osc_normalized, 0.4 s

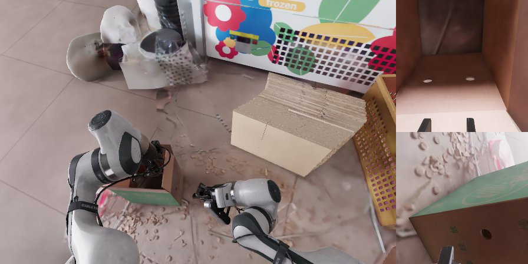R 365 -91 179, 7 79 -61, 39 54 74, 0. L 440 27 320, 2 -22 -98, 100 -2 3, 35. Camera 154 -207 1097, 49 12 -87, 6 -99 -10

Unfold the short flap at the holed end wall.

[0.000, 0.000, 0.000, 0.000, 0.000, 0.000, 1.00, 0.000, 0.024, 0.001, 0.198, -0.003, -0.004, 0.23]
